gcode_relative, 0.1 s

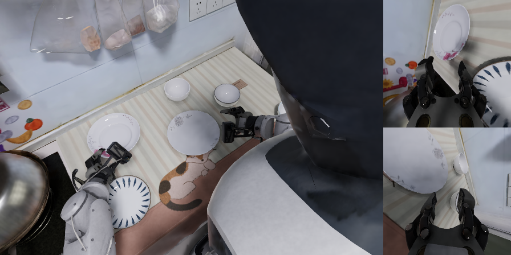R 375 -193 104, 85 29 -45, 53 -38 76, 51. L 476 246 108, 78 -34 -53, -63 -32 -71, 55. Camera 44 193 815, 44 -31 -84, -58 -81 0

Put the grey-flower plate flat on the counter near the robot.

T1 G91 G1 X-5.1 Y3.1 Z-3.4 A-2.8 B-1.0 C2.3 S37.0
T2 G91 G1 X1.1 Y0.3 Z-3.3 A2.5 B-0.7 C-2.7 S41.6
